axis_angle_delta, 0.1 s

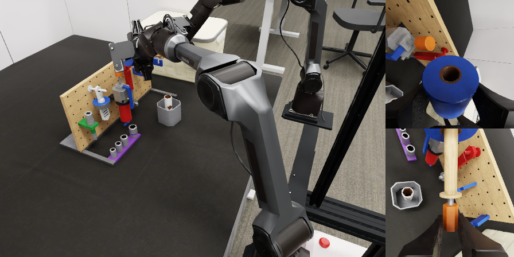R 462 -190 214, 53 29 -79, 82 -40 40, 19. L 503 -53 262, 64 -56 -54, 37 -39 84, 60. Camera 50 620 639, 29 -71 -64, -93 -38 1

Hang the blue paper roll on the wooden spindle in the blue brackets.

right position: 0.0 0.0 0.0; rotation: 0.43 -0.88 0.23 0.1; gripper: 0.0
left position: -0.1 -0.3 0.0; rotation: 0.34 -0.58 -0.74 0.6; gripper: 1.9
